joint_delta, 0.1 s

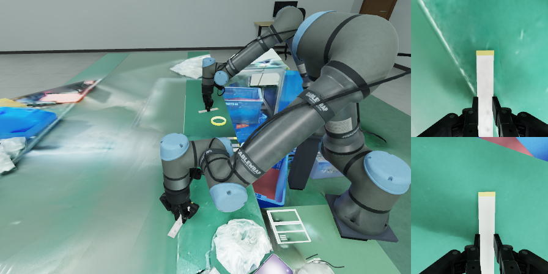R joints -93 -123 -98 -47 90 146, 625 -448 13, 0 0 -100, -51 86 0, 23. L joints -68 -119 -105 -45 90 127, 597 378 13, 0 0 -100, -97 26 0, 23. Camera 443 797 642, 13 -82 -56, -99 -15 -1

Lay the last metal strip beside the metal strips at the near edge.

R500503502495500500491 L500501500498500500491
